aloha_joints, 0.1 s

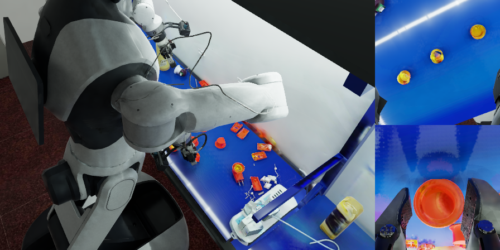R joints 4 -74 -52 -126 -65 -30 65, 203 -120 19, 25 -7 -97, 26 97 -1, 46. L joints 47 -16 -41 -130 16 25 -62, 356 244 193, 36 -18 -92, -42 -91 1, 100. Camera -170 -635 941, 37 54 -75, 82 -57 0
[0.825, -0.272, -0.717, -2.276, 0.275, 0.440, -1.087, 0.84, 0.066, -1.292, -0.906, -2.200, -1.127, -0.523, 1.131, 0.38]

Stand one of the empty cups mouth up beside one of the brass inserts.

[0.890, -0.168, -0.714, -2.272, 0.239, 0.321, -0.974, 0.71, 0.080, -1.288, -0.902, -2.222, -1.114, -0.523, 1.141, 0.18]
